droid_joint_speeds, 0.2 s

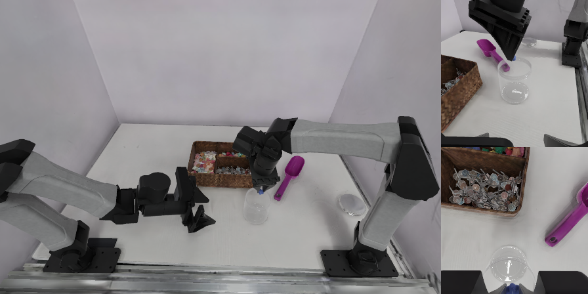R joints 62 97 81 -63 19 54, 174 -127 126, 38 0 -93, 10 -99 4, 15. L joints -73 79 26 34 0 0, 112 38 99, 28 -90 -33, -96 -29 -1, 73. Camera -250 2 678, 75 0 -66, 1 -100 1

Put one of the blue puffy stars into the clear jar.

[0.08, 0.01, -0.02, 0.02, 0.02, 0.05, 0.83, 0.00, 0.00, 0.00, 0.00, 0.00, 0.00, 0.01]
